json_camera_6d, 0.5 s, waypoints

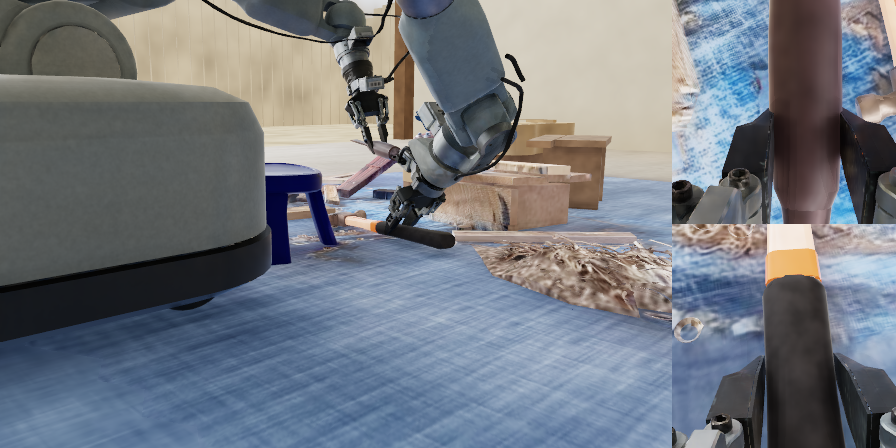R 108 10 1139, -35 59 73, 86 -11 50, 32. L 90 -159 1309, 24 94 -22, -94 18 -29, 26. Camera 245, 0 -98 -19
{"right": {"position": [0.108, 0.010, 1.139], "rotation": [-0.374, -0.801, 0.467, 0.857, -0.107, 0.504], "gripper": 0.032}, "left": {"position": [0.090, -0.159, 1.309], "rotation": [0.232, -0.278, -0.932, -0.942, 0.176, -0.287], "gripper": 0.026}}

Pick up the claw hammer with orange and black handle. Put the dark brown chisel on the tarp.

{"right": {"position": [0.099, 0.013, 1.152], "rotation": [-0.391, -0.763, 0.515, 0.858, -0.100, 0.503], "gripper": 0.051}, "left": {"position": [0.087, -0.181, 1.327], "rotation": [0.202, -0.246, -0.948, -0.945, 0.205, -0.255], "gripper": 0.000}}
